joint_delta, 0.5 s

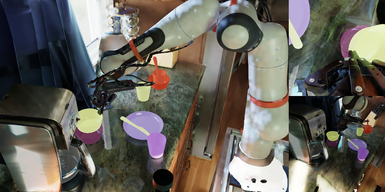R joints 12 13 -9 -116 21 137 18, 625 74 121, 13 22 -97, 48 84 26, 2. Camera 125 811 835, 30 -75 -59, -93 -37 0

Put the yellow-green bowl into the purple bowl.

R492517507519497496503498
